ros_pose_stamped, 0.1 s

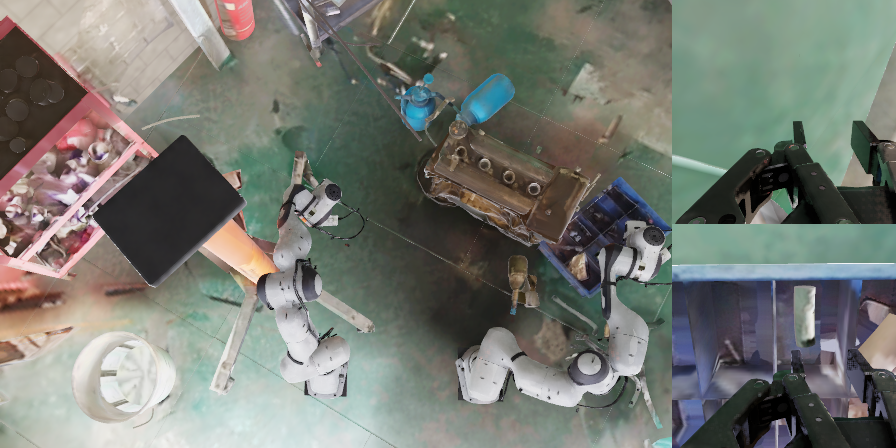R 411 -804 178, -1 0 -100, -65 76 1, 37. L 627 405 71, 7 45 -89, -17 89 43, 40. Camera 1 7 2567, 21 10 -97, 2 -99 -10
right_pose: {position: {x: 0.4113, y: -0.8038, z: 0.1783}, orientation: {x: 0.346, y: -0.938, z: -0.002, w: 0.004}}
right_gripper: {position: 0.0373}
left_pose: {position: {x: 0.6267, y: 0.4047, z: 0.0713}, orientation: {x: -0.077, y: 0.969, z: 0.227, w: 0.053}}
left_gripper: {position: 0.0396}

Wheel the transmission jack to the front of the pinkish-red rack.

right_pose: {position: {x: 0.4112, y: -0.8038, z: 0.1783}, orientation: {x: 0.346, y: -0.938, z: -0.002, w: 0.004}}
right_gripper: {position: 0.0370}
left_pose: {position: {x: 0.6255, y: 0.4277, z: 0.0710}, orientation: {x: -0.081, y: 0.968, z: 0.235, w: 0.047}}
left_gripper: {position: 0.0404}
